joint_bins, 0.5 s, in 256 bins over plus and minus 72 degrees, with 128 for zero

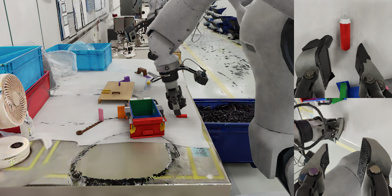R joints 72 -44 -76 -104 85 5 51, 400 -189 177, 9 66 -74, -10 -74 -67, 38. L joints -38 -96 46 -84 93 -39 49, 326 -10 29, -25 2 -97, 10 99 0, 26. Camera 447 791 400, -2 -93 -38, -100 2 0

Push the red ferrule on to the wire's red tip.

128 128 128 128 128 128 128 77 129 126 131 127 125 131 124 54
